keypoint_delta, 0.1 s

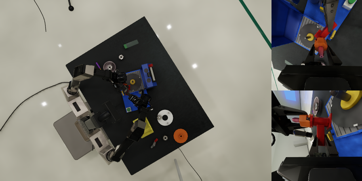R -78 1349 59, -69 37 63, 38 92 -12, 22. L -98 1308 119, 38 90 -20, -73 16 -66, 38. Camera 1459, 0 100 6, 100 0 0

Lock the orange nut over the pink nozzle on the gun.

R500500500508520497492480503 L499500501527495527474505472
